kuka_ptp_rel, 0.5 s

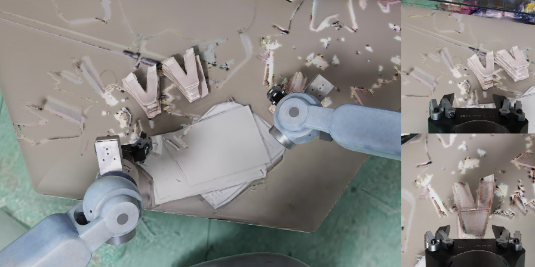R joints 4 46 -67 97 144 29 64, 500 -224 66, 36 -17 -92, -76 -62 -18, 76. L joints 18 -33 39 -122 -102 21 -65, 471 167 181, 61 -6 -79, -9 -100 0, 71. Camera 172 63 1208, 25 -5 -97, -20 -98 0

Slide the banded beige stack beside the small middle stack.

R: PTP_REL {A1 -3.89, A2 1.23, A3 3.14, A4 -3.75, A5 -2.39, A6 -2.24, A7 -0.88}
R: GRIP(34.7)
L: GRIP(71.6)
